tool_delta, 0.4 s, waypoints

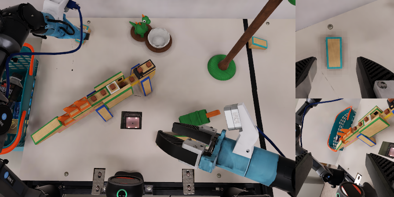R 47 440 52, -87 31 37, 44 83 34, 78. L -248 621 421, 21 87 46, 92 -1 -40, 58. Camera 690, 0 96 28, 100 0 0

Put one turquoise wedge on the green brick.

R500500500500500500501 L497493507501499498499
